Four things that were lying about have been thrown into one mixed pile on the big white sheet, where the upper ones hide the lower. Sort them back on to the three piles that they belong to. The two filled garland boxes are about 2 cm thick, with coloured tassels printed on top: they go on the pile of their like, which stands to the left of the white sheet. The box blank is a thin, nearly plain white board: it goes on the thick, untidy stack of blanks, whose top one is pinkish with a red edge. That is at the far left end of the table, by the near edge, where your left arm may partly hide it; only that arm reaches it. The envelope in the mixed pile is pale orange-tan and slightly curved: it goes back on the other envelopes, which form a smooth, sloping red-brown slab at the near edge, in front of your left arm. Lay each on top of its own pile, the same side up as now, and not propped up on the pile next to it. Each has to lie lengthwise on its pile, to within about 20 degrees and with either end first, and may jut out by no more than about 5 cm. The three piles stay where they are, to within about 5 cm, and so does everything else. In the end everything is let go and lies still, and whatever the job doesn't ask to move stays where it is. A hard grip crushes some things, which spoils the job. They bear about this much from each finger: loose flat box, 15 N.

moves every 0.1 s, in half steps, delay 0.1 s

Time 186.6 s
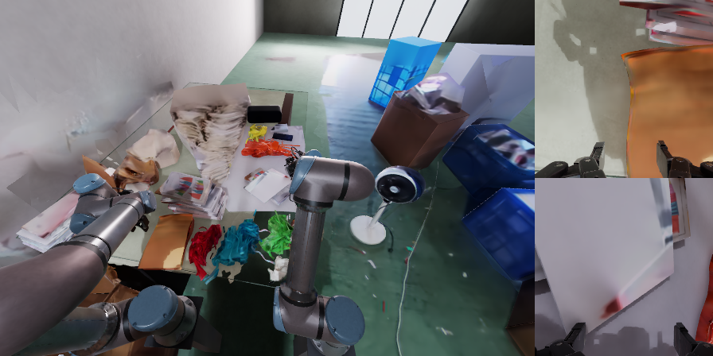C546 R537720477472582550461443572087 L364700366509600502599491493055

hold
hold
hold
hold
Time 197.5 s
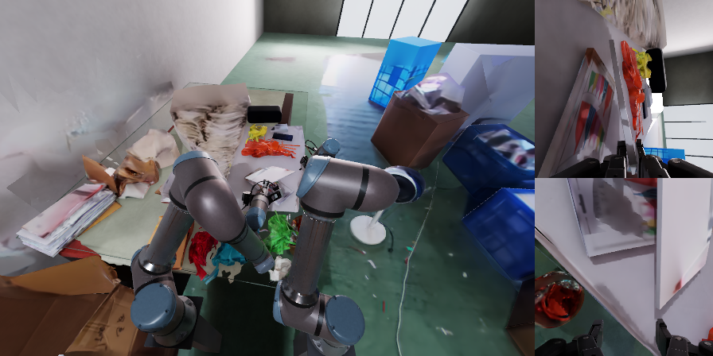C546 R557706460478591536453458578053 L503695431517536592516407533011

R516492488 L499484496
R514494488 L499486496
R514494490496500499500 L499486496504500499490
R512494489 L499488496
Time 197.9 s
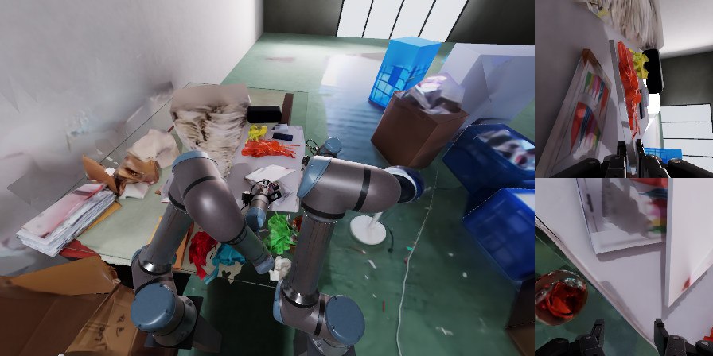C546 R559705459479591535452459578052 L503694431517535592516407532011

R511494491 L499490496
R511494491496498499500 L501490496
R511494493 L501492498
R510494495 L501492498
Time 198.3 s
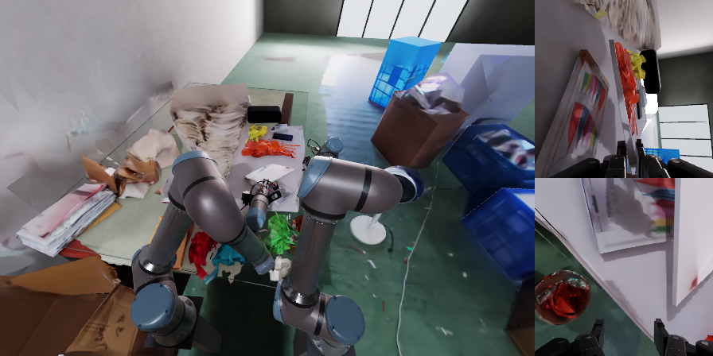C546 R560705458479592533452460578052 L503693431517533593516406531011

R508494494 L501492498503500499490
R508496496 L499494497
R508496496 L499494497
R508496496499500497500 L499494497
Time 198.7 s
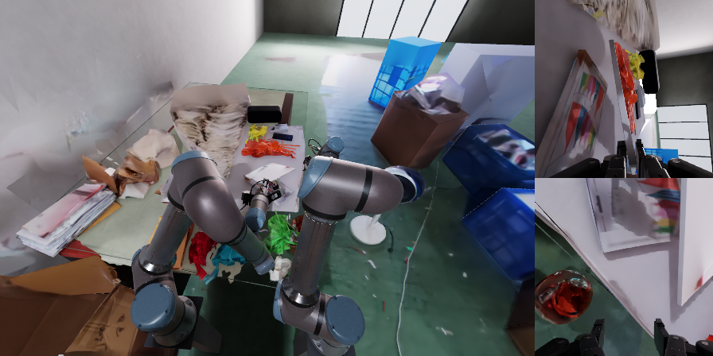C546 R561704457479592533451461578052 L503692431517533593515406530011

R508496494 L501494498
R508498494 L501494496
R508496494 L501494496502500501490
R506496494 L501494496
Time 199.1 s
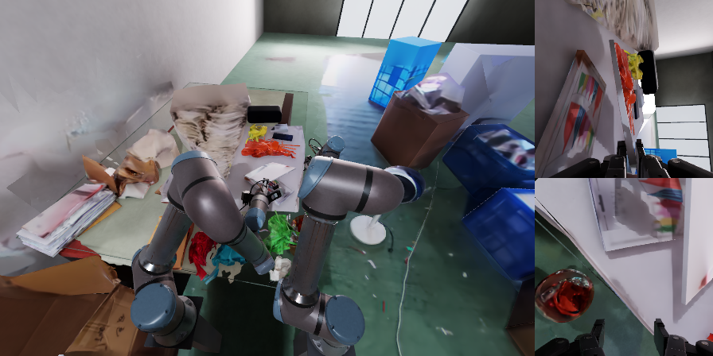C546 R562704457480592532451462578052 L503691430517532593515406530011

R506498494 L501494498
R506498494498500499500 L499494497
R504498495 L501496498
R503500497 L501496498
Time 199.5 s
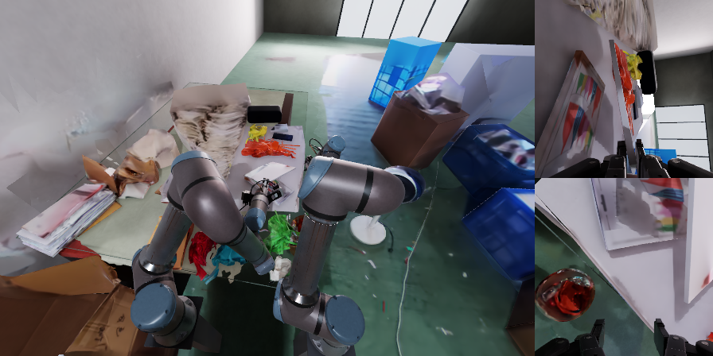C546 R563703456480593532451462578052 L503690430517532593515406529011

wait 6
L492500504
L474492517501498498490
L443484534501494498490
L400470556499488496490
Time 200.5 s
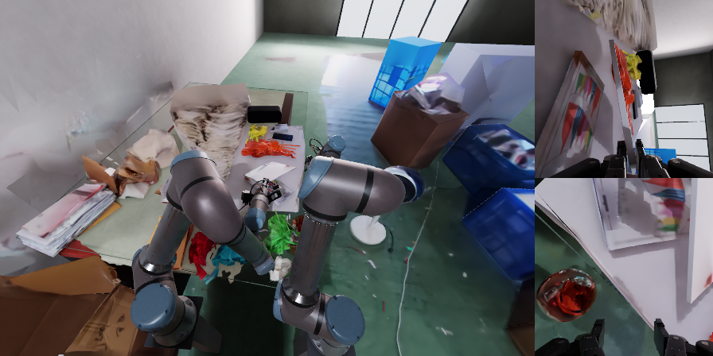C546 R563703456480593531451463579052 L502690430517531593515406529011

L356456576500484494490
L310442590499478491490
L265430597499474489490
L306442577501478492490
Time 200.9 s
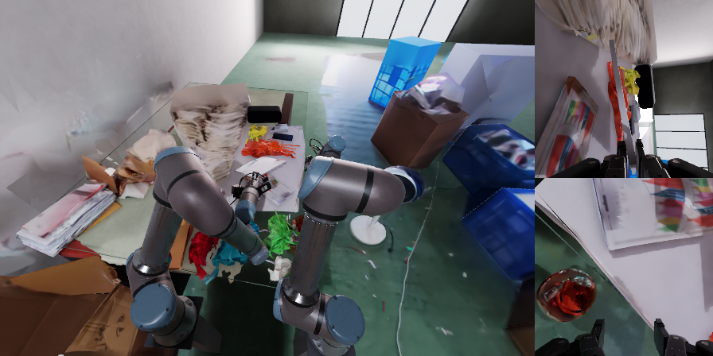C546 R563703456480593532451463579052 L487685439512531594511405530011

L275432573501476490490
L240422564503474490490
L286436547502478492490
L242424538505474491490
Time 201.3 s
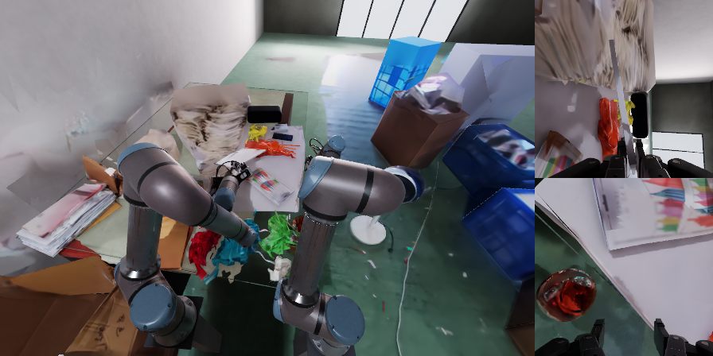C546 R563703456480593532451463579052 L460677448504531595504405530011

L306442522504480495490
L257428511506476494490
L209412491508472494490
L256426487506476494490
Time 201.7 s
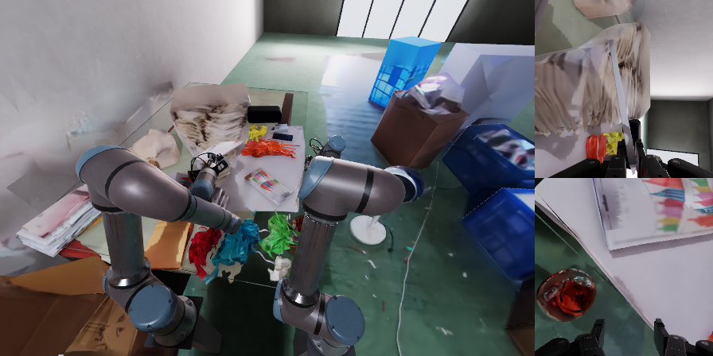C546 R563703456480593532451463579052 L433669452496529596499404529011

L214410461508472494490
L289434464508478496490
L249418437509474497490
L311438446507480498490
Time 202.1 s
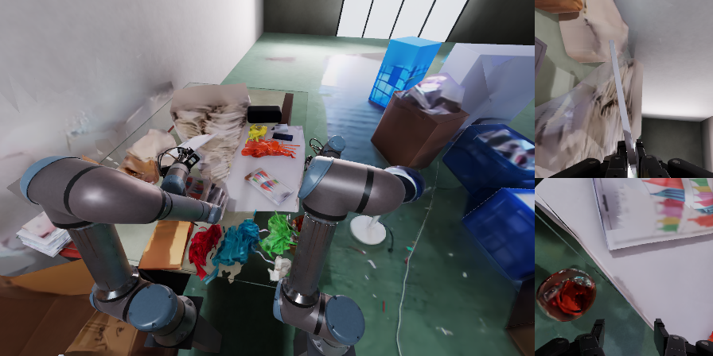C546 R563703456480593532451463579052 L399658448485526595493403525011

L267420415511474499490
L236406380513470500490
L282422395510476501490
L261410361512472502490
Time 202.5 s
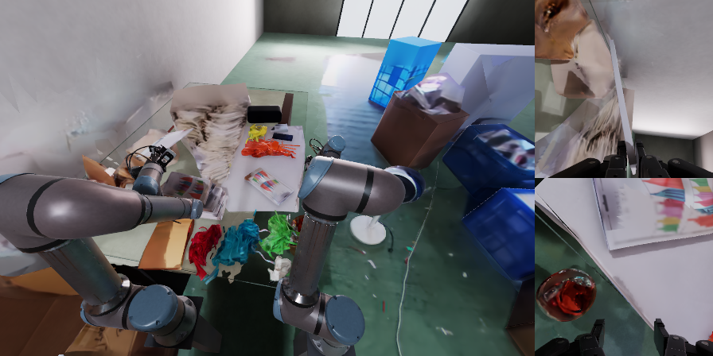C546 R563703456480593532451463579052 L374650440476522595491403521011

L329434391510480503490
L312424360511476504490
L303414328513472506490
L342430355509476505490
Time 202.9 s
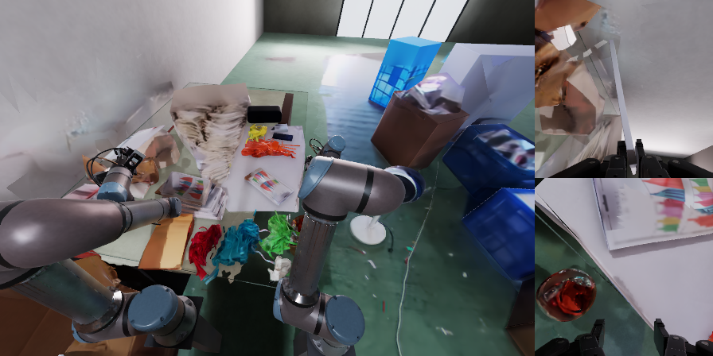C546 R563703456480593532451463579052 L350640425467518593490402515011

L338422329510474507490
L349422315510474509490
L352418298509472511490
L390436337508478509490
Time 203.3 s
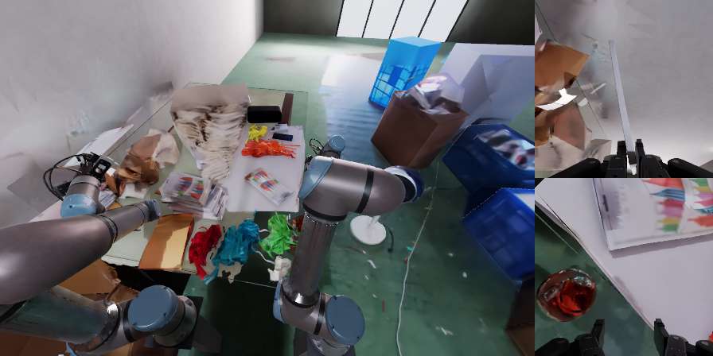C546 R563703456480593532451463579052 L327629402455512589492401509011

L405440337508478509490
L422444349506480508490
L433448355506482508490
L446456374504484508490
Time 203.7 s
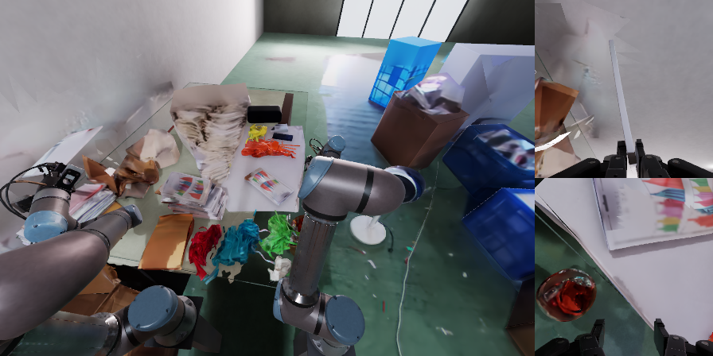C546 R563703456480593532451463579052 L317623385448508585494400506011

L460466401504488508490
L474478435503492505490
L485488462
L492494481
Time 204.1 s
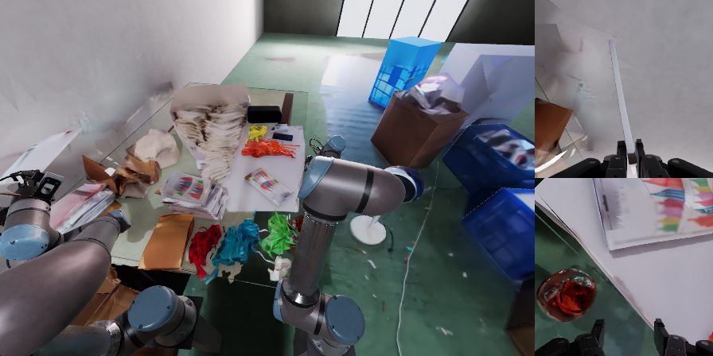C546 R563703456480593532451463579052 L312618373443505582497400504011

L497498491
L497498495
hold
hold
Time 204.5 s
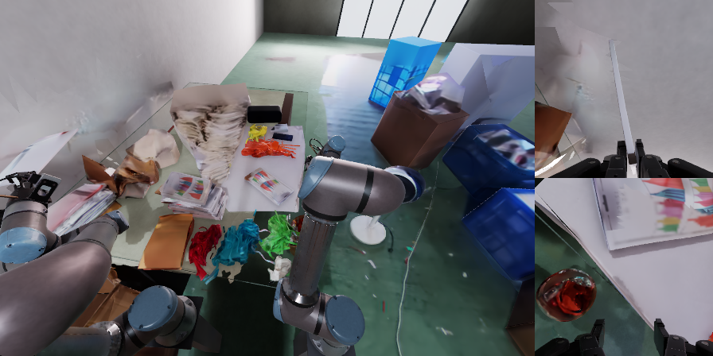C546 R563703456480593532451463579052 L311618371443505582497400504011

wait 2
L493506508497502501490
L475522526489506503490
L443548547478512503490
L407582569465520506490
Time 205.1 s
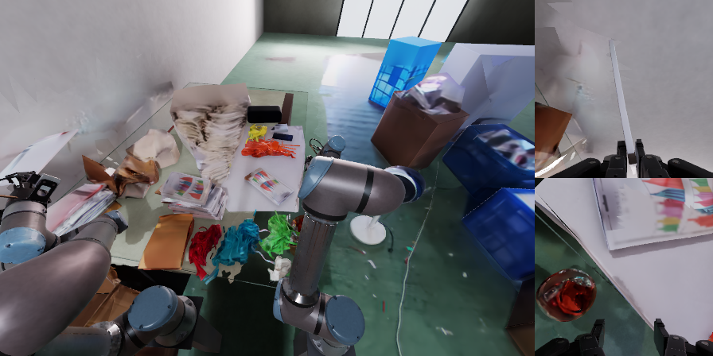C546 R563703456480593532451463579052 L310618372443505582498400505011

L367622581456528505490
L334662579452536506490
L362638559463530503490
L347664539466534502490
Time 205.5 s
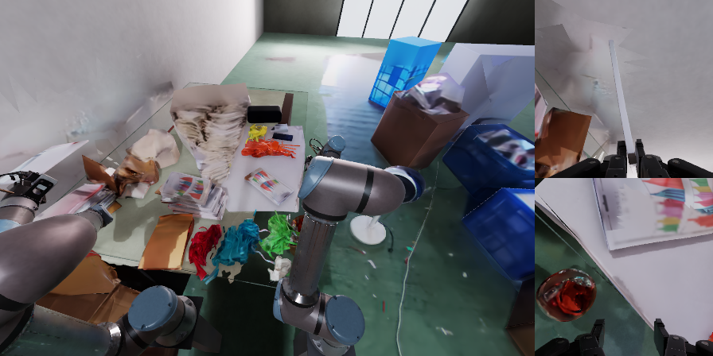C546 R563703456480593532451463579052 L296631381451518586502402522011

L338686515468536500490
L370654507477530499490
L362674485480532498490
L364682467486534498490
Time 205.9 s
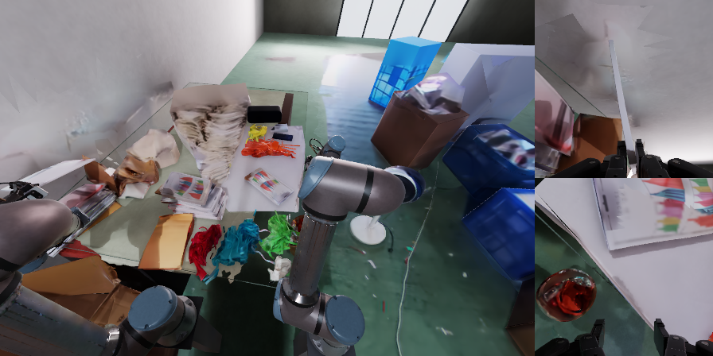C546 R563703456480593532451463579052 L277652384465530589507406535011

L367688449490534497490
L382676442495530496490
L410640446499524497490
L441596460499516497490
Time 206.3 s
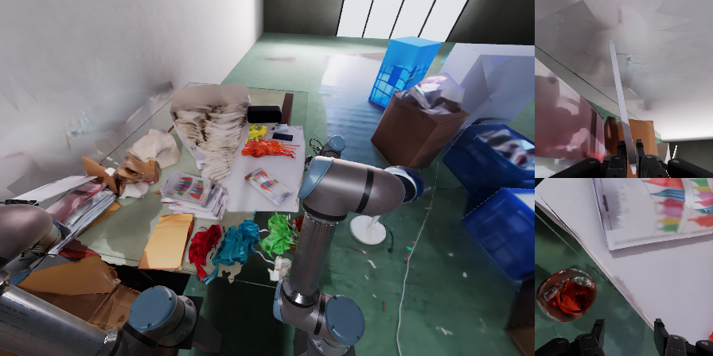C546 R563703456480593532451463579052 L263671380476534591510408537011

L466558475501510498490
L483532486
L492516493
L496508499
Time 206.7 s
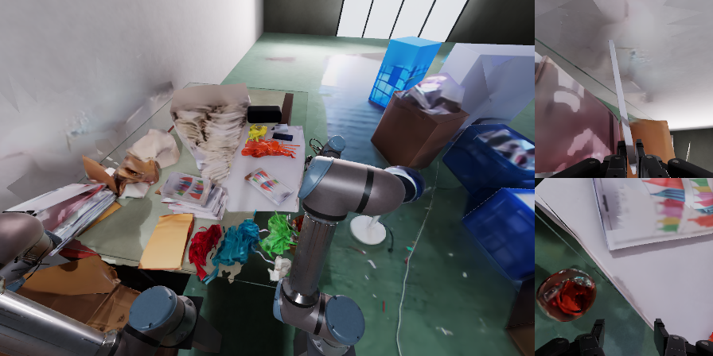C546 R563703456480593532451463579052 L257680376481534592512408537011

L498506499
hold
hold
hold
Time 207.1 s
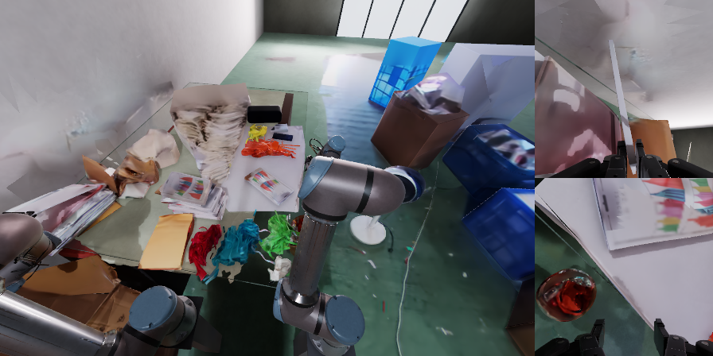C546 R563703456480593532451463579052 L257681376481534592512408536011

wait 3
L502510501
L502522501
L502526501
L502526501
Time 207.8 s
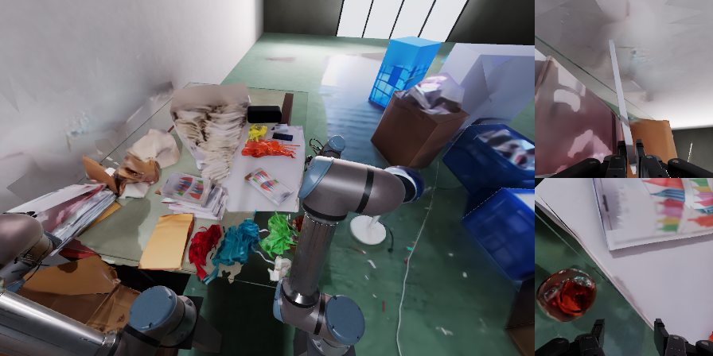C546 R563703456480593532451463579052 L257682375481534592512408536011

L503532499496498501514
L504536495492496499512
L504534495490496499512
L504538493488496498516
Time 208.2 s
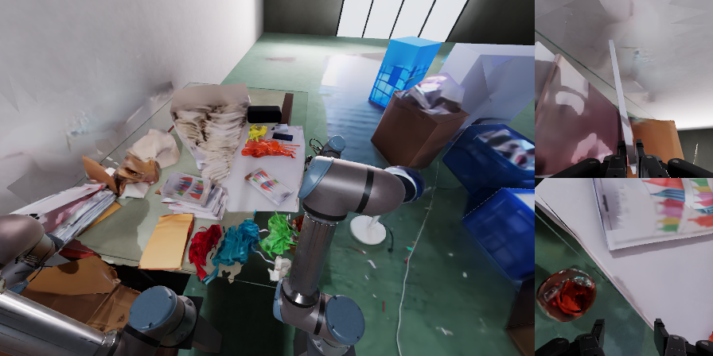C546 R563703456480593532451463579052 L257685375481535592511408538014

L504538493488494498510
L503540490487494500500
L504532493491496501500
L502534494489496501505
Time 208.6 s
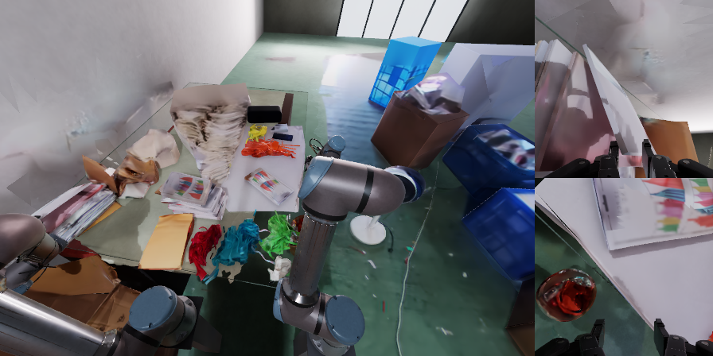C546 R563703456480593532451463579052 L257690374479540589510410543026

L502536494490496499500
L502540494490496499500
L503532497492496499500
L503536497490496499505
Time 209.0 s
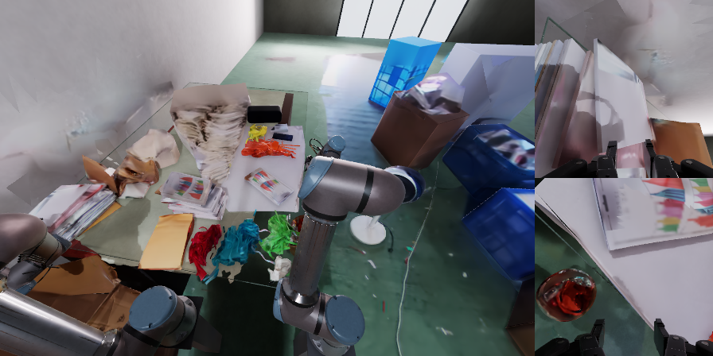C546 R563703456480593532451463579052 L257695373477544587509412547031

L503540497490496499500
L501544496488496498500
L501538498490496499500
L504528487494498498500
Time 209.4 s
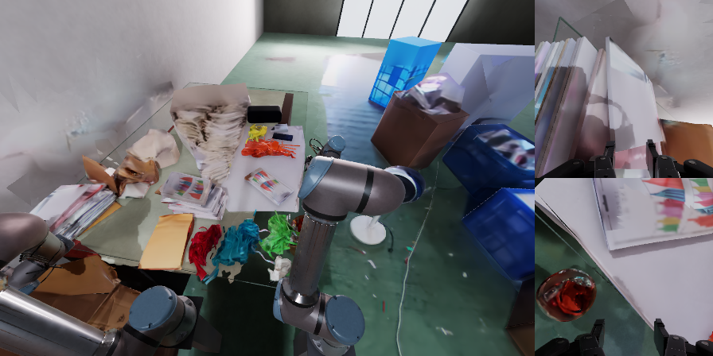C546 R563703456480593532451463579052 L258700372476548584507414551035

L507516477
L509510465
L510506457
L511500453
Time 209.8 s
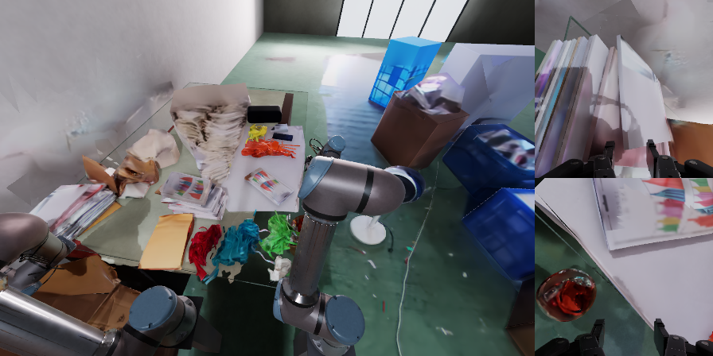C546 R563703456480593532451463579052 L258702370475549584507415552035

L511498453
L510496455
L507496464
L507488466499500502507
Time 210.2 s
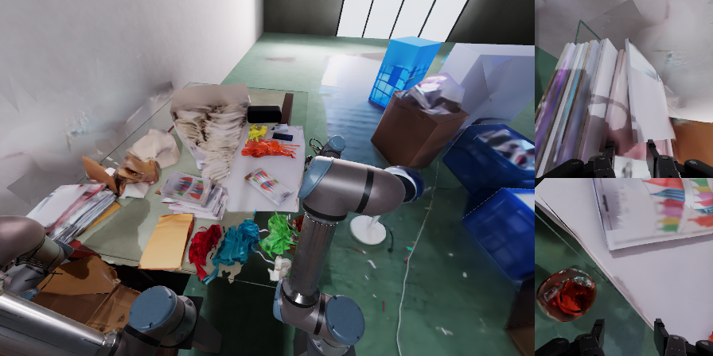C546 R563703456480593532451463579052 L259702365476549584506415552035

L507482466499500502507
L508478469499500502507
L506468475500500500514
L504462480500500500509
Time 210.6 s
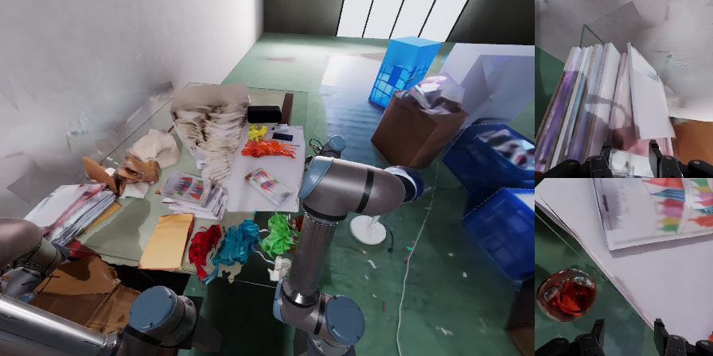C546 R563703456480593532451463579052 L260701361475549583507415552041

L503456484500500500507
L504452489500500500507
L503458490
L502468494
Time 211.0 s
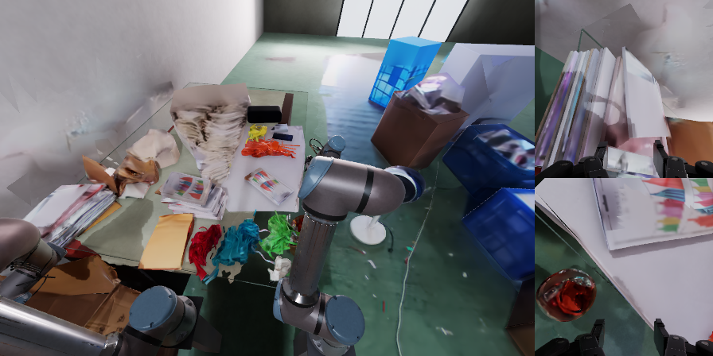C546 R563703456480593532451463579052 L260696359475549583507415552049

L501480496
L501488498
L501492498
L501494498
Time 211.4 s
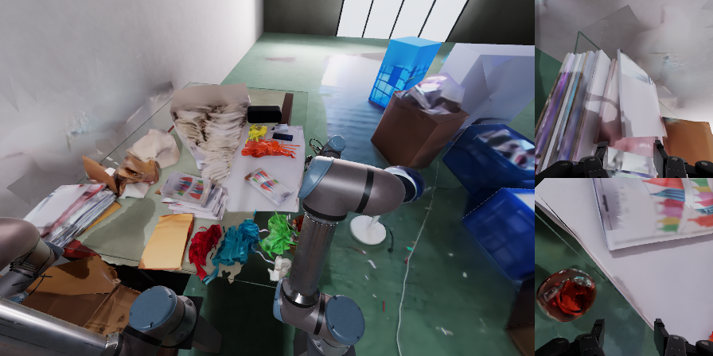C546 R563703456480593532451463579052 L261694359475549583506415552049

L501496498
hold
hold
hold
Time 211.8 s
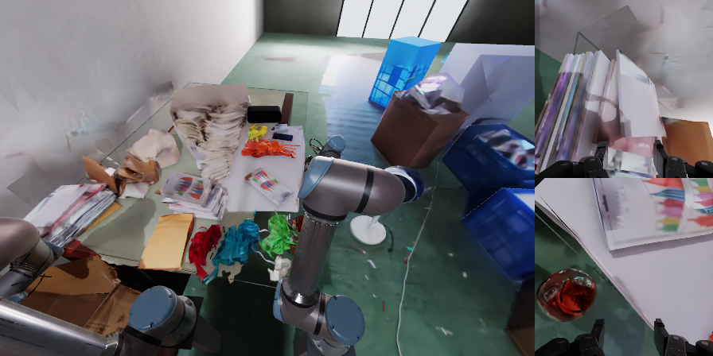C546 R563703456480593532451463579052 L261693359475549583507415552049

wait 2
L493500510496500501505
L486500519491498501505
L476498528485498501505
L471496537482498503505
L469496538480498502500
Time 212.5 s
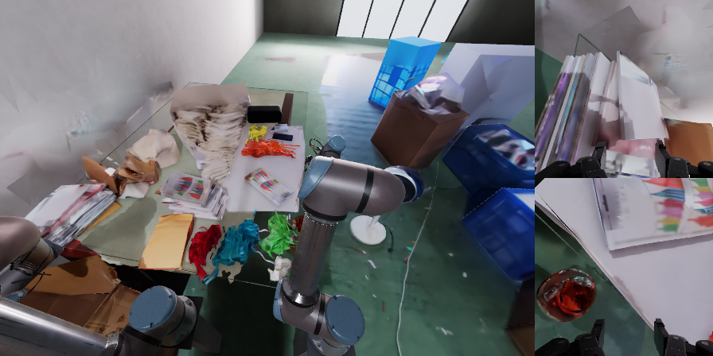C546 R563703456480593532451463579052 L259693360475552582507417555053

L468496540480498502500
L474496536482498503500
L474496536482498503500
L472496535482498503500
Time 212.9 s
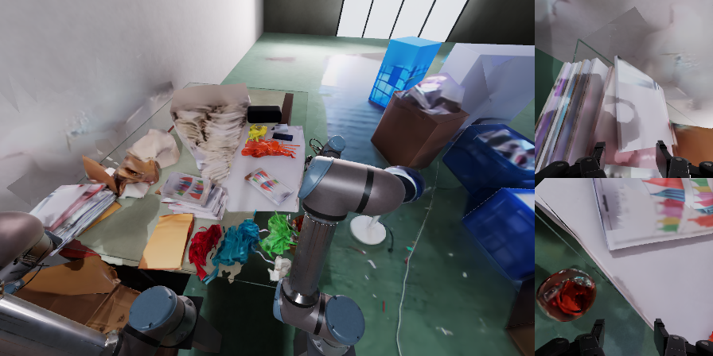C546 R563703456480593532451463579052 L256693364473558577507421561054

L471496537482498503500
L469496538480498502500
L468496540480498502500
L468498540480498502500
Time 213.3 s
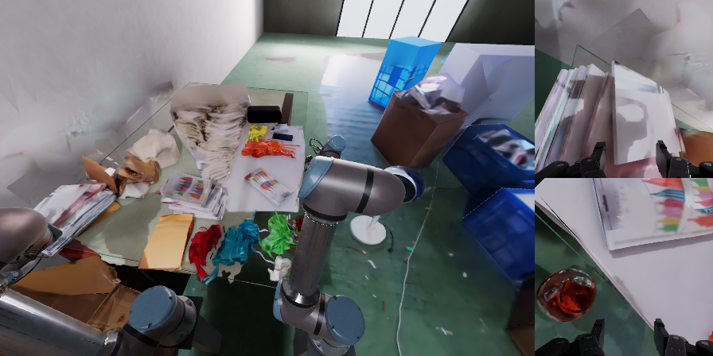C546 R563703456480593532451463579052 L252692368472564572507427568054

L471498537483498501500
L473498538483498501509
L471498537482498503509
L471500539482498503509
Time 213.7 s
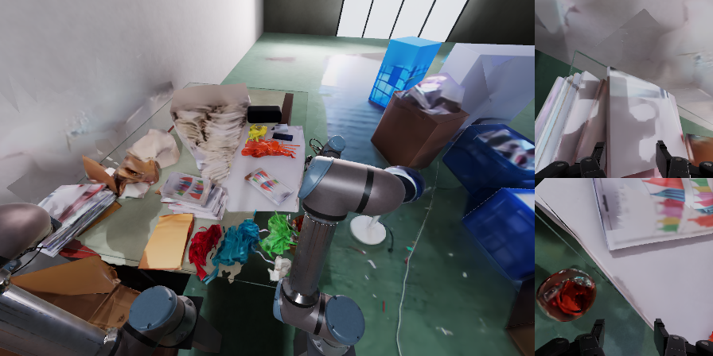C546 R563703456480593532451463579052 L249692372471568567506432573054

L471502539480498502509
L468504540480498502500
L468504540480498502500
L474504536483498501500
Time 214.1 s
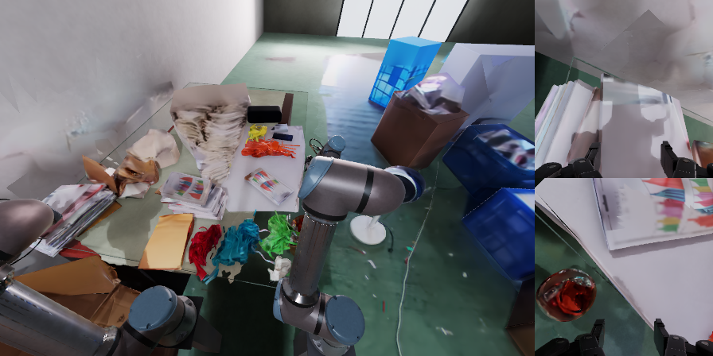C546 R563703456480593532451463579052 L245692377470574560506438578063

L474504536483498501500
L474506536483498501500
L471508537480498502500
L471508539480498502500
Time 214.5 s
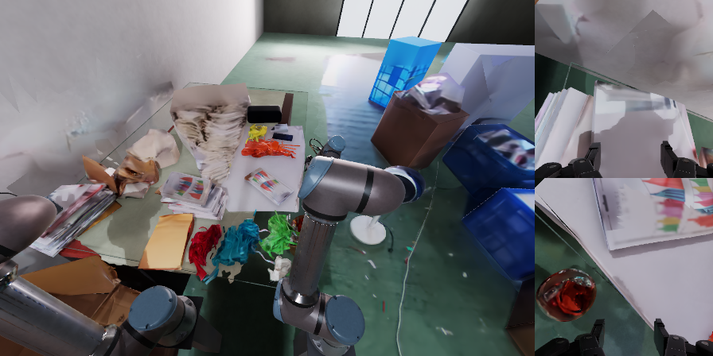C546 R563703456480593532451463579052 L242692380469577556506443582063

L468508540480498502500
L468508540480498502500
L472508535483498501500
L474508536483498501509
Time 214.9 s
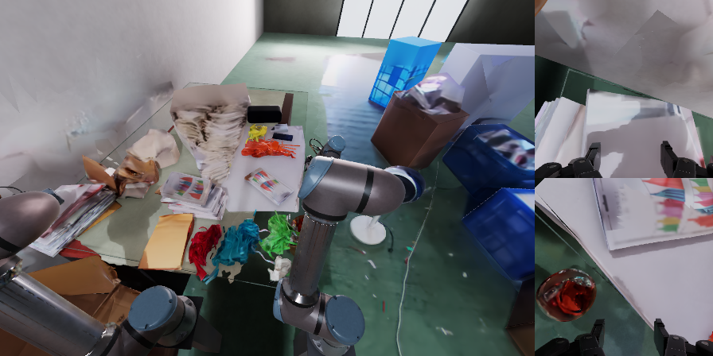C546 R563703456480593532451463579052 L238692385467581549506450586063

L474510536481498500509
L471510537480498502509
L471510539480498502509
L470512541480498502500
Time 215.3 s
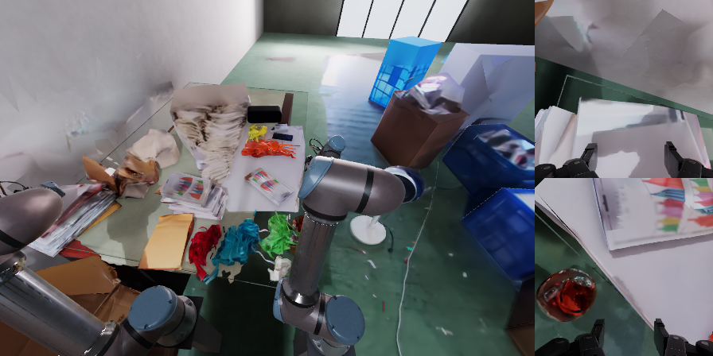C546 R563703456480593532451463579052 L234693389466585542505458590072

L470512541480498502500
L473512538483500501500
L474512536483498501505
L472512535483498501505
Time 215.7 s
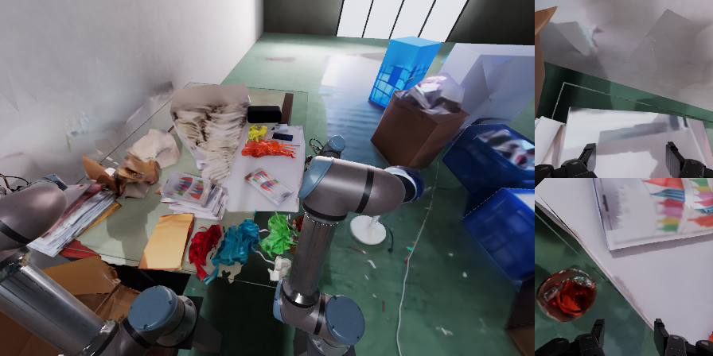C546 R563703456480593532451463579052 L231694393466587536505464593072

L471514537480498502505
L471514539480498502505
L471516539480498502500
L470516541480498502500
